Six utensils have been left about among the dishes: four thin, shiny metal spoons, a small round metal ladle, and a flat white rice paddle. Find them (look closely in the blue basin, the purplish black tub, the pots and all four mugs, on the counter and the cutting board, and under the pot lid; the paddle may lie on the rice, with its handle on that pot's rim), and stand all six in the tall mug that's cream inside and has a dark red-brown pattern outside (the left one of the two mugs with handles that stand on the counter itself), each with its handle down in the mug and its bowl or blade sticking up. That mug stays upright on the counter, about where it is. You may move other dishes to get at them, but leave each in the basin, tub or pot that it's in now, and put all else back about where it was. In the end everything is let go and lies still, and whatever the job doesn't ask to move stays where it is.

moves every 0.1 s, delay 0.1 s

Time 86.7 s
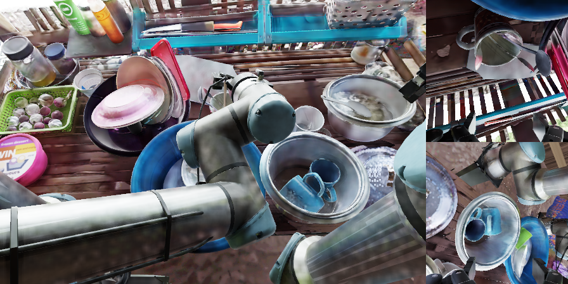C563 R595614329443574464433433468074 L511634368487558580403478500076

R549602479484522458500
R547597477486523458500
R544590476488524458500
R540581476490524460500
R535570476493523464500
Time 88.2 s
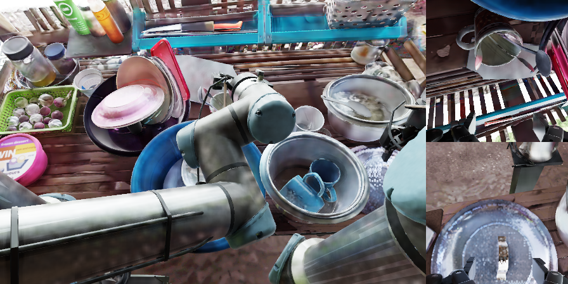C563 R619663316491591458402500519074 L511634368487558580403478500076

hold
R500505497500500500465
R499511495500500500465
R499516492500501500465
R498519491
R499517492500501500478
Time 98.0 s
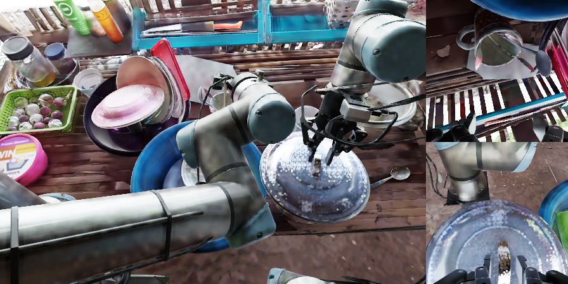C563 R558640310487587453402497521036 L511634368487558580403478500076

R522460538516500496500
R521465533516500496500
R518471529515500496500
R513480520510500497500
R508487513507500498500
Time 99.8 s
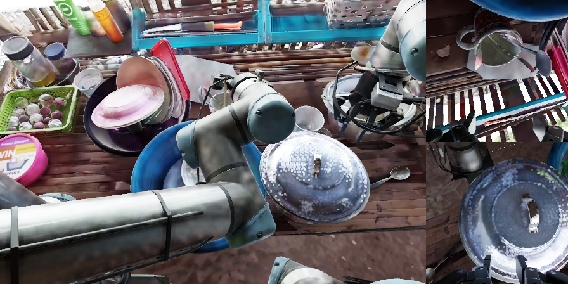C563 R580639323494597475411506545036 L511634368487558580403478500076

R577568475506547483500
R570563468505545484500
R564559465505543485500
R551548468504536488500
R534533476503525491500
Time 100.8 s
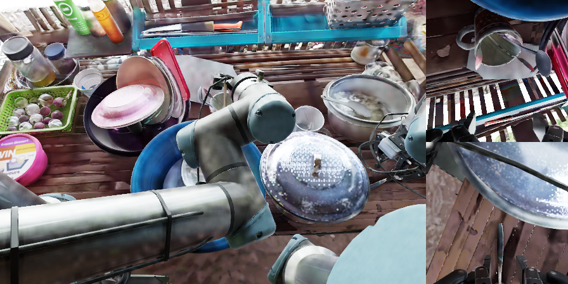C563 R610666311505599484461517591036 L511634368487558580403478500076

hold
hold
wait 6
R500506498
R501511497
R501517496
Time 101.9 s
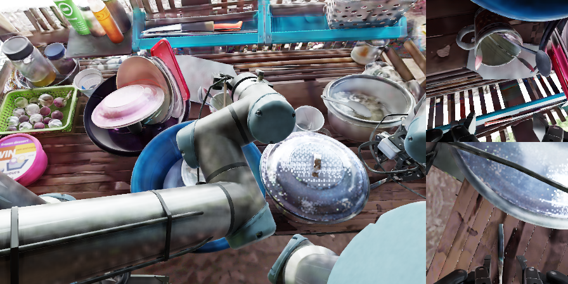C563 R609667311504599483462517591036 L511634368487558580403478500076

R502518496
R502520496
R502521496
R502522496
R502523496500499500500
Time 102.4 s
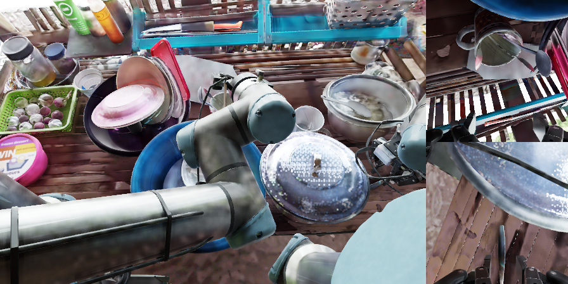C563 R610672309504598483462517591036 L511634368487558580403478500076

R502523495
R502522496
R502522496
R502522496
R502521496
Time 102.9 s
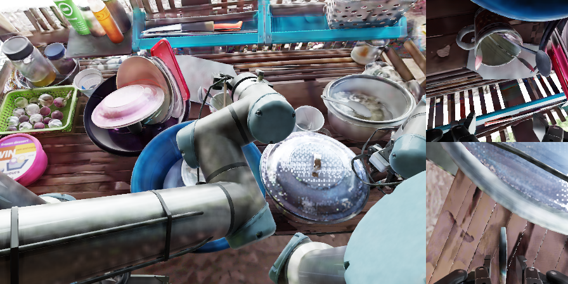C563 R610679308504598483461517590036 L511634368487558580403478500076

R502516497
R501510498
R501506499500499499464
R501503499500499499464
R501501500500500499464
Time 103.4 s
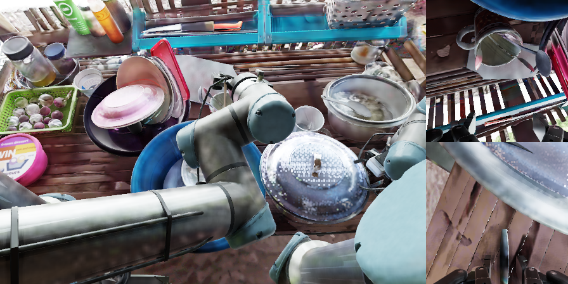C563 R611684307505598483461517590036 L511634368487558580403478500076

hold
R500500500500500500476
R500500500500500500489
R500500500500500500489
R500500500500500500489
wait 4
R500487502
R500475504
R502452508
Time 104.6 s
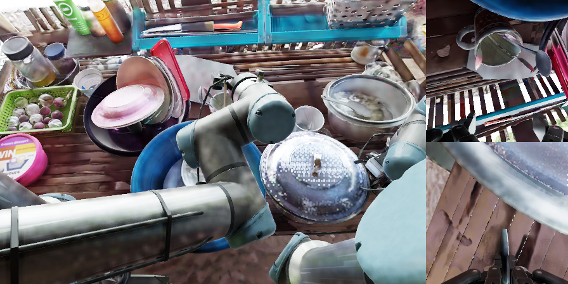C563 R611683307505598483461518590011 L511634368487558580403478500076

R504433511
R506419513
R508410515
R506428511
R506427511
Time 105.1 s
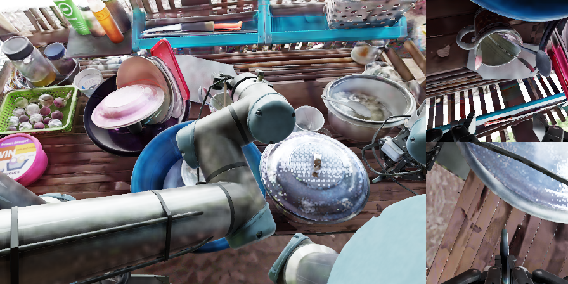C563 R612664310505598483461518590011 L511634368487558580403478500076

R506427511
R506433511
R505439510
R504456507
R502471505
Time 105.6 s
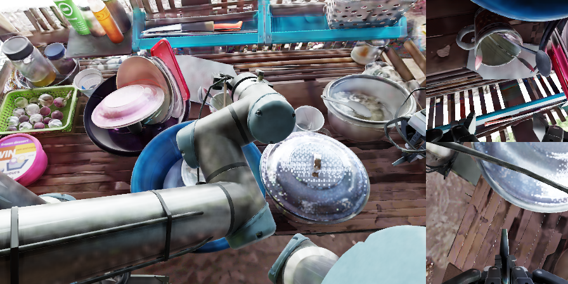C563 R614644313505598483461518590011 L511634368487558580403478500076

R501484503
R500491502
R500495501
R500497501
R500498501
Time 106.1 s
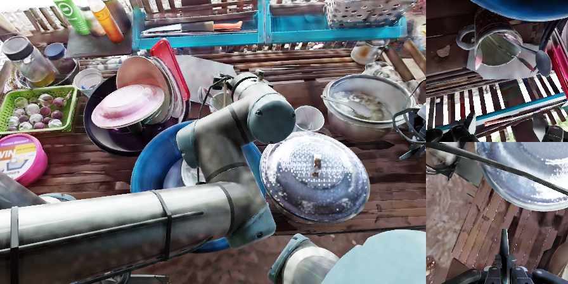C563 R614639314505598483461518590011 L511634368487558580403478500076

R500498501
R500498501
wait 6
L500501500500499499500
L502504500497498498500
L504509501493495496500
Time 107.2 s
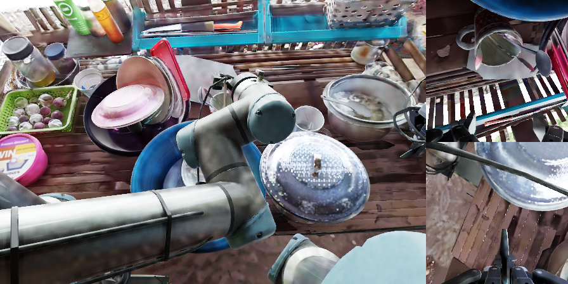C563 R614639314505598483461518590011 L511634368487558580403478500076

L507515501489492493500
L508521500483488491500
L508525498479483488500
L507528495474478487500
L505528490470473486500
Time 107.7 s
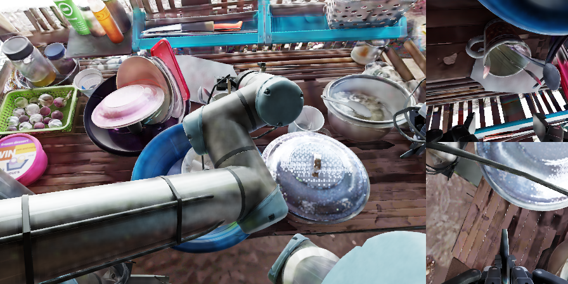C563 R614639314505598483461518590011 L513638368484569571401485493076

L502525484467467485500
L500519477465461485500
L497511470463455486500
L495501463462450488500
L494490458461446491500
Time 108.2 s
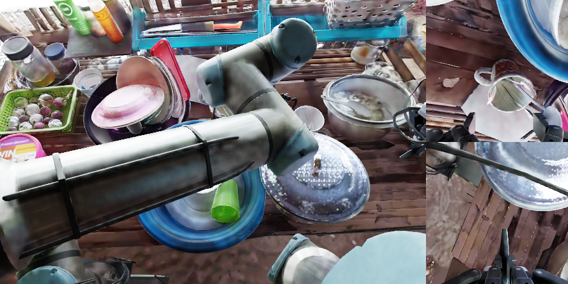C563 R614639314505598483461518590011 L513646363478591536407492463076

L495478454461442494500
L496466452462440497500
L499456452462439500500
L502447454463440503500
L504440459465442505500
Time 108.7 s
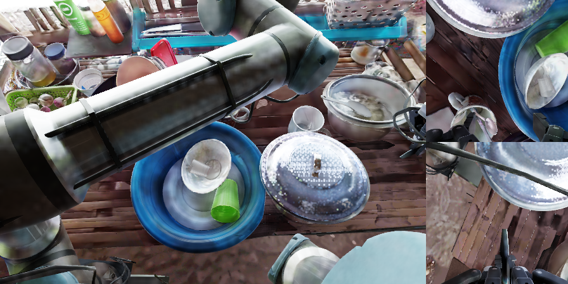C563 R614639314505598483461518590011 L511639349478596483442473423076

L507436464466445507500
L508436471469449508500
L509439477472455509500
L510446483476462508500
L509455488480469507500
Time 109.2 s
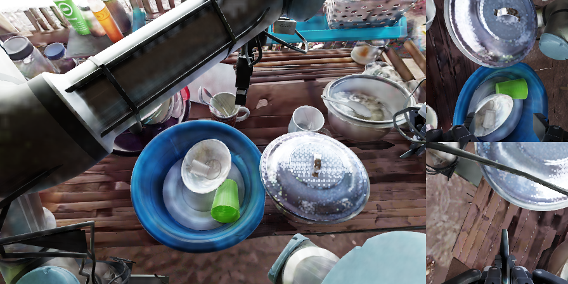C563 R614639314505598483461518590011 L513621339493582443490443418076

L507467493485478505500
L504479496490486504500
L503488499494492502500
L501494500497496501500
L501497500
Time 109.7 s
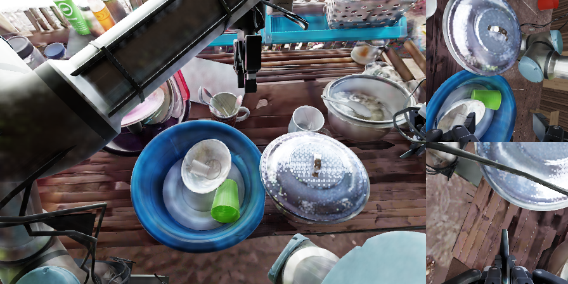C563 R614639314505598483461518590011 L515611336503573431511432428076

hold
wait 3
R496500502502497500490
R487500510505490499490
R471501521510480497490
R450500532515467495490
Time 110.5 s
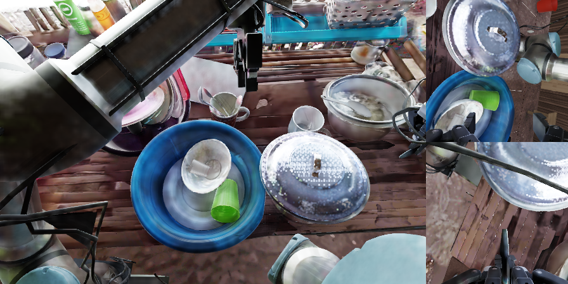C563 R614639315506599485458516589011 L515611336504572431512431429076

R428498541520454493490
R407495546525442491490
R387490544529433488490
R371485538532426486490
R397486525525442489490
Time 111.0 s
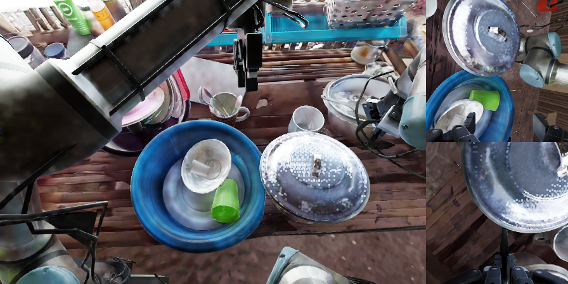C563 R592638328515598511421505561011 L515611336504572431512431429076

R390482515527440487490
R386479503528439486490
R378475492531436484490
R376473481532436483490
R386473472531441484490
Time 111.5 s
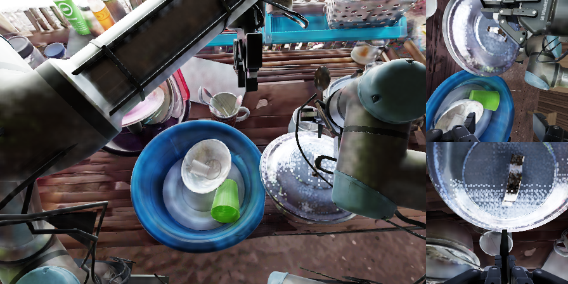C563 R557632333508587548400509501011 L515611336504572431512431429076

R404476469527451486490
R429482472521464490490
R454488479514477493490
R473493487508486496490
R486496493504493498490
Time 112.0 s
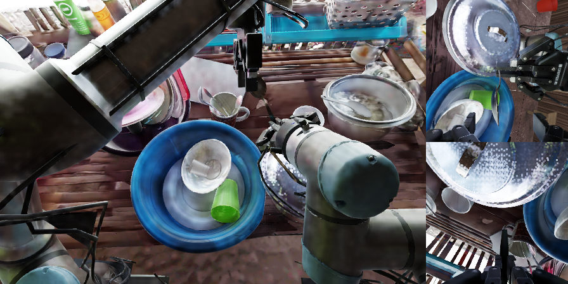C563 R531626326491572569412527460010 L515611336504572431512431429076

R493498496502496499490
R497499498
R498500499
hold
hold
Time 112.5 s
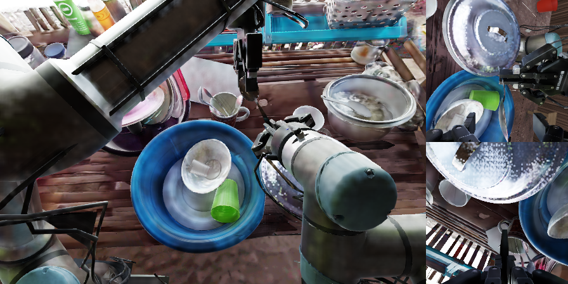C563 R528625325489570570415529457010 L515611336504572431512431429076

hold
L500500500500500500460
L500500500500500500460
L500500500500500500460
hold
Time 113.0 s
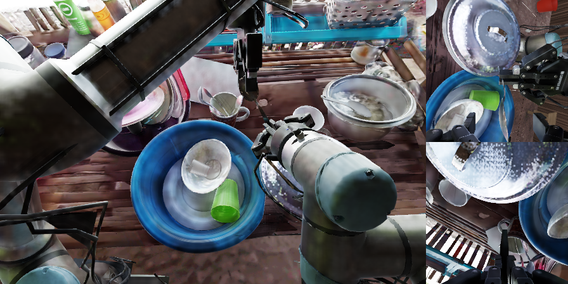C563 R528625325489570570415529457010 L515611336504572431512431429070

L500500500500500500460
L500500500500500500460
L500500500500500500464
L500500500500500500465
L500500500500500500474
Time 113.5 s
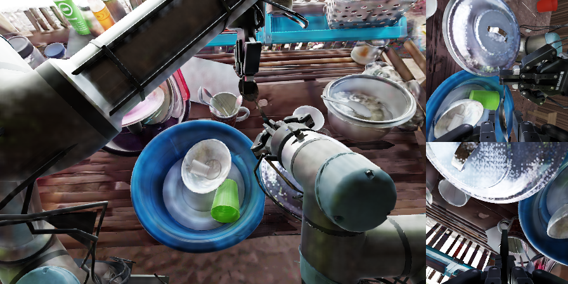C563 R528625325489570570415529457010 L515611336504572431512431429020

L500500500500500500487
L500500500500500500490
L500500500500500500490
R500500500500501500540 L500500500500500500490
R500500500500501500540
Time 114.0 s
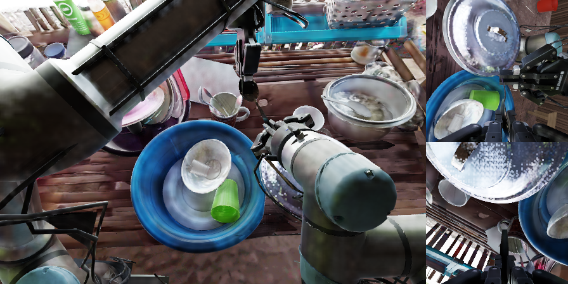C563 R528625325489570570415529457010 L515611336504572431512431429010

R500500500500501500540
R500500500500500500540
R500499500500500500540 L500500500500500500493
R500499500500500500540 L500500500500500500493
R500499500500500500527 L500500500500500500493
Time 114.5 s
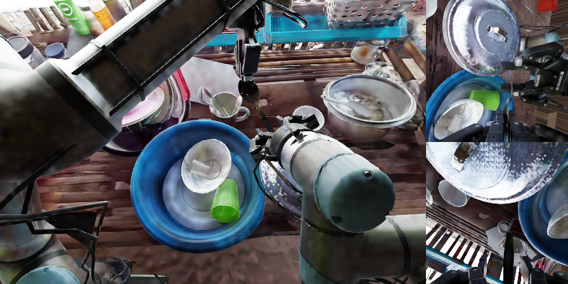C563 R528626324489570570414529457049 L515611336504572431512431429007

R500499500500500500524
R500499500500500500517
hold
hold
hold
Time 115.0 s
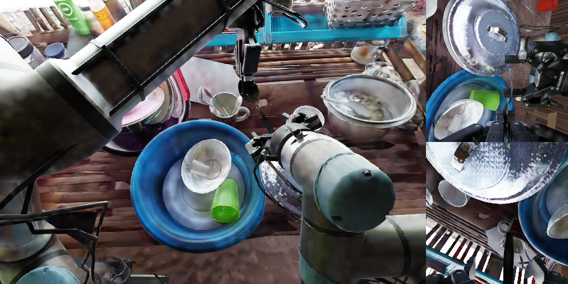C563 R528625324489570570414529457074 L515611336504572431512431429007

hold
L498503502501501501494
L494509508505504503494
L487518517510509507494
L481528530517514512494
L476534543523518516494
L473536557528521519494
L473534569532523521494
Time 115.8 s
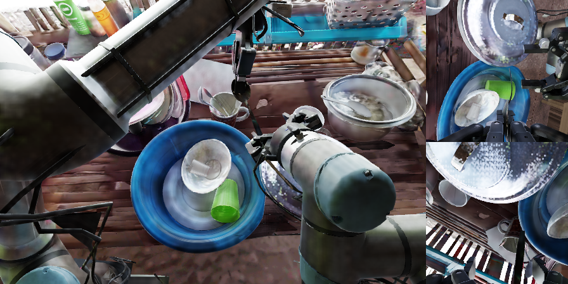C563 R528625324489570570414529457074 L510618344488581443509444418007

L476529578535523522494
L480521582535522521494
L486513579533520519494
L491506570529517516494
L496501554522513512494
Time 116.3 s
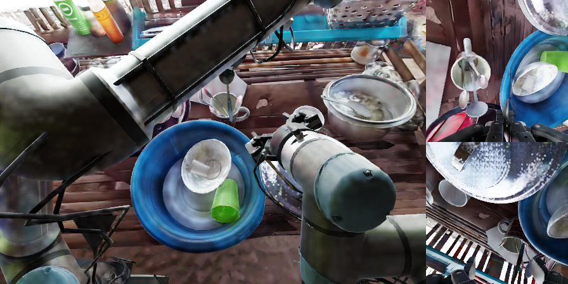C563 R528625324489570570414529457074 L503625364462589476498473404007

L499499536514509508494
L500499521508505504494
L501500511504502502494
L501500505
L501500503
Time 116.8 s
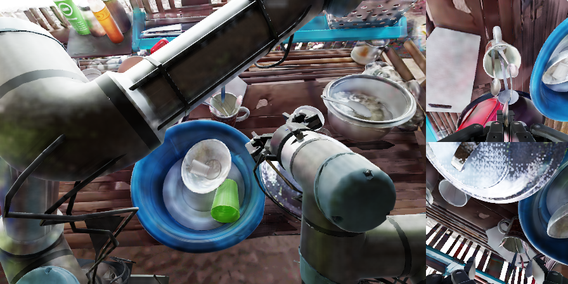C563 R528625324489570570414529457074 L503625375454588493491487401007

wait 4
L501504500502497500494
L501508500504494500494
L501514500506491501494
L501518500506489501494
L500520499507488501494
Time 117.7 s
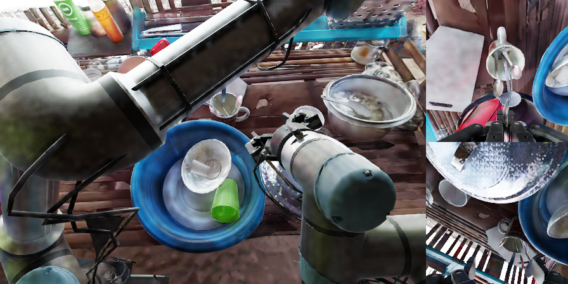C563 R528625324489570570414529457074 L503628376453588494496491400007

L500519499506489500494
L500520499505492500494
L500521499503495500494
L500522499502497500494
L500523499
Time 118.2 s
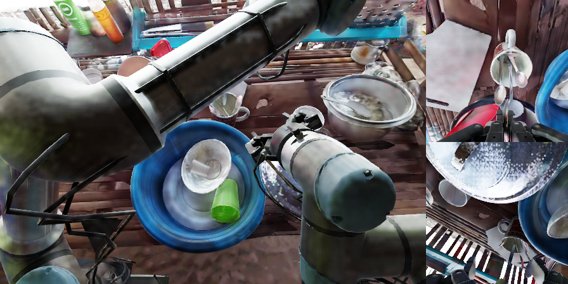C563 R528625324489570570414529457074 L503633376454588494505496400007

L500523500
L500524500
L500524500
L500525499
L500526499
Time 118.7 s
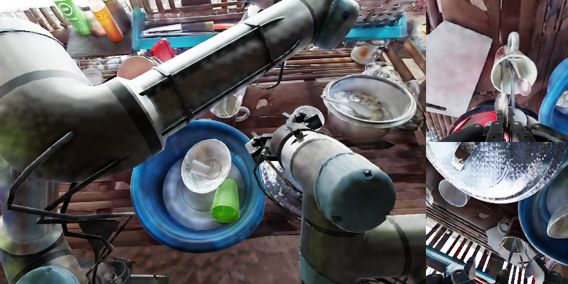C563 R528625324489570570414529457074 L503640376454588494506497400007

L499526499
L500526499
L500526499
L500525500
L500525500
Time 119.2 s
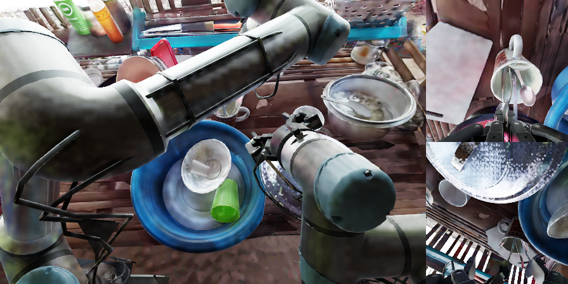C563 R528625324489570570414529457074 L503648376454588494506497400007

L500525500
L499523499
L499517499
L499512499
L499507499500500500522
